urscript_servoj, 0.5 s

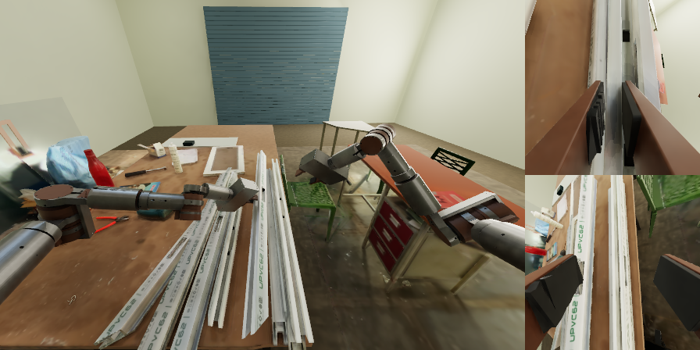R joints -27 62 63 -93 48 90 58, 756 -175 245, 60 41 -69, -2 -85 -52, 64. L joints 0 66 12 -91 -42 38 -123, 737 32 152, 57 -58 -58, 0 -71 71, 13. Torso joints 348. Base. Camera 145 0 607, 87 0 -50, -1 -100 0
servoj([-0.4644, 1.0826, 1.1023, -1.6191, 0.8444, 1.5684, 1.0054]) # right
rq_move(30) # right
servoj([-0.0023, 1.1556, 0.2020, -1.5922, -0.7282, 0.6605, -2.1516]) # left
rq_move(210) # left
set_torso([0.348])
set_base([0.000, 0.000, 0.0000])

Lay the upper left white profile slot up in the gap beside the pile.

servoj([-0.3769, 1.1267, 0.6881, -1.6533, 0.9006, 1.2182, 1.4139]) # right
rq_move(36) # right
rq_move(255) # left
set_base([0.000, 0.000, 0.0001])
